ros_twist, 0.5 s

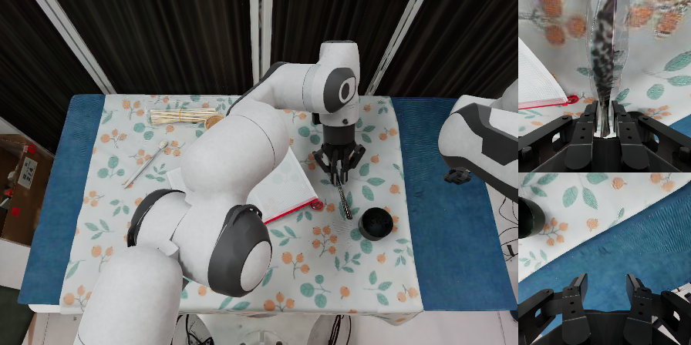R 505 -396 173, 0 -4 -100, 85 -52 2, 45. L 524 -165 55, -62 -12 -78, 17 -98 1, 16. Camera 200 31 873, 38 1 -93, 2 -100 0

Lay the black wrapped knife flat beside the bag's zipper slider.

right_twist: {linear: {x: 0.000, y: 0.000, z: -0.001}, angular: {x: 0.00, y: 0.01, z: -0.01}}
right_gripper: {position: 0.045}
left_twist: {linear: {x: 0.000, y: 0.001, z: -0.001}, angular: {x: 0.00, y: 0.00, z: -0.01}}
left_gripper: {position: 0.000}
